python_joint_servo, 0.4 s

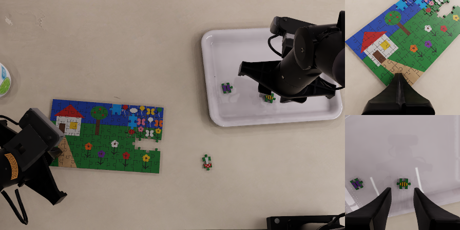R joints 11 105 -48 1 40 21, 275 -253 41, 1 1 -100, -21 -98 -1, 33. L joints -50 84 -8 2 -14 -2, 150 136 15, 33 -41 -85, -74 -67 3, 0. Camera -6 4 836, 28 -9 -96, 2 -100 9
right.servo_j([0.198, 1.835, -0.830, 0.022, 0.704, 0.358])
right.gripper.move(0.033)
left.servo_j([-0.869, 1.469, -0.132, 0.032, -0.236, -0.029])
left.gripper.move(0.000)

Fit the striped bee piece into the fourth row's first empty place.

right.servo_j([0.196, 1.863, -0.815, 0.017, 0.670, 0.368])
left.servo_j([-0.864, 1.472, -0.128, 0.045, -0.218, -0.035])
